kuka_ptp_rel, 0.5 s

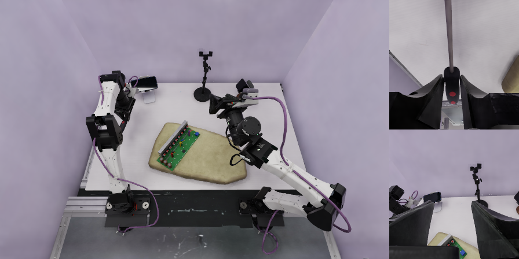R joints 47 63 59 17 33 12, 313 -95 416, 96 22 19, 27 -91 -31, 61. L joints 5 131 127 -82 0 19, 421 358 116, 6 0 -100, -23 -97 -2, 24. Camera -157 3 970, 51 0 -86, 0 -100 0

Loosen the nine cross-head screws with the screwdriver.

R: PTP_REL {A1 7.54, A2 8.42, A3 -5.11, A4 12.63, A5 5.72, A6 0.02}
R: GRIP(60.3)
L: PTP_REL {A1 -4.24, A2 -3.37, A3 1.14, A4 0.13, A5 4.36, A6 -12.58}
L: GRIP(0.0)
